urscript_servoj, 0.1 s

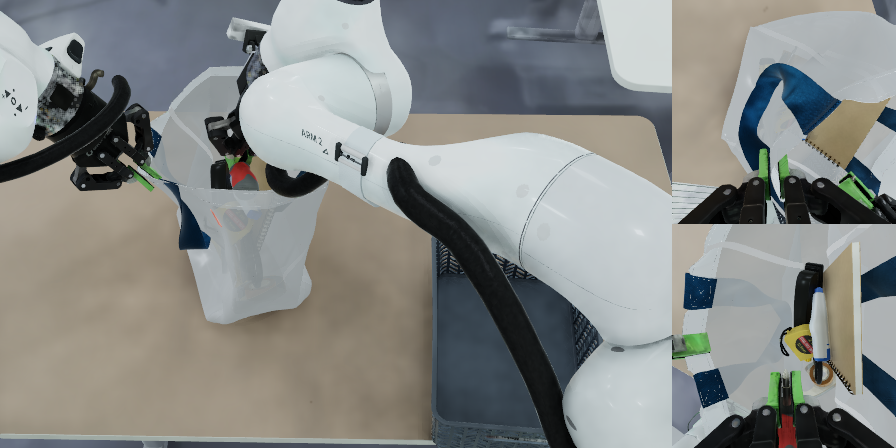R joints 32 20 9 -84 14 123 17, 549 107 250, 12 42 -90, 32 -87 -36, 7. L joints -4 -8 -4 -120 -29 120 -39, 535 230 228, 9 -43 -90, 66 -65 38, 7. Camera -97 -26 1045, 56 0 -83, 0 -100 0
servoj([0.5547, 0.3561, 0.1654, -1.4642, 0.2373, 2.1442, 0.3039]) # right
rq_move(232) # right
servoj([-0.0628, -0.1318, -0.0757, -2.0934, -0.5097, 2.0879, -0.6799]) # left
rq_move(232) # left

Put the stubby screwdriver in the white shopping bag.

servoj([0.5523, 0.3580, 0.1665, -1.4828, 0.2446, 2.1667, 0.2954]) # right
rq_move(254) # right
rq_move(255) # left
